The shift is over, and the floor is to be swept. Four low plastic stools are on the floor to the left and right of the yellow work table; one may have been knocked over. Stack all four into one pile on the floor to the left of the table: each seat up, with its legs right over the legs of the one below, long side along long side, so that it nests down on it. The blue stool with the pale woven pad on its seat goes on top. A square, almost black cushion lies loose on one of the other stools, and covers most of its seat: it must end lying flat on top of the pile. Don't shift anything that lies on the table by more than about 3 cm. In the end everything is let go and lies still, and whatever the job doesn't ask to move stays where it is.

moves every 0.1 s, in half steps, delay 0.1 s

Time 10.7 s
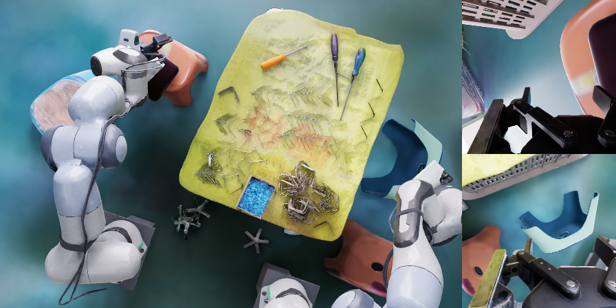C590 R653875232501598517572487568088e576745159 L436932354555574539439567458088e401796258

R544534514496532511500 L454478407509496492500
R548538513497536513500 L451476400510496490500
R539530512498528511500 L466478413507500493500
R541532512498528511500 L461474410506500491500
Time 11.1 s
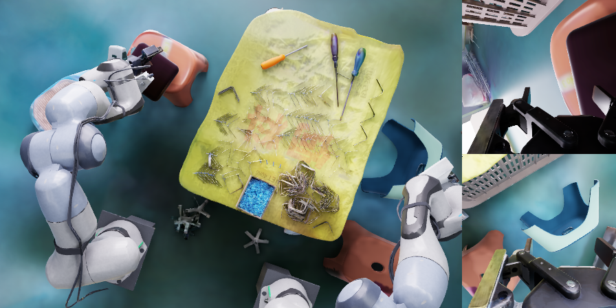C590 R658880232500599516580491559088e580749163 L429932347556569545445572458088e391792256

R543534510496530511500 L461472408508498490500
R547538509496534511500 L457472399512498487500
R539530510498526509500 L467476411509500492500
R541532510498528509500 L463474408508498490500
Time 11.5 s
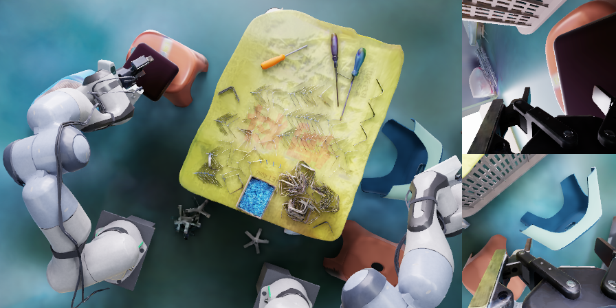C590 R664885233498599514589495546088e585754168 L421930337560562551452579461088e381789253

R543534510496530511500 L460474406510498488500
R549536508497534513500 L458472396512496487500
R541528510498528511500 L467476411508498490500
R545534509496530509500 L463486408512496489500
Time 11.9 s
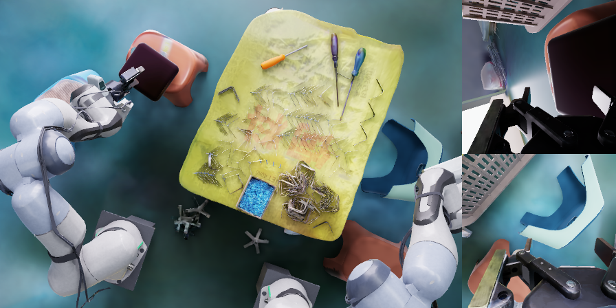C590 R669890233496599512594499534088e589759171 L414929328562553557460585464088e372787248

R549538508496534511500 L463492408515494485500
R549538508496536511500 L465498407515492485500
R558546506494542511500 L469526417520488480500
R566554505493546514500 L477552429528484476500
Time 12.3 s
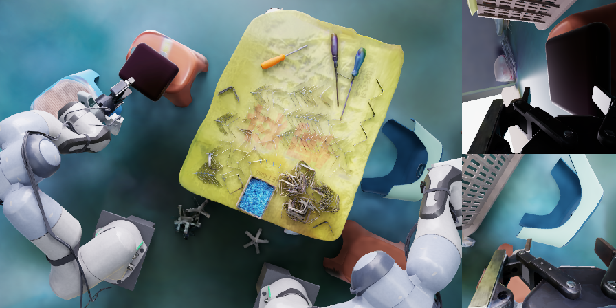C590 R675895232494599510598504518088e594766175 L407928319563542565470591470088e363790245

R573560506491552514500 L486576440533482473500
R577564507491554514500 L491596447535480470500
R561548510494538509500 L499580464524488479500
R557544511496534509500 L502576471523490481500
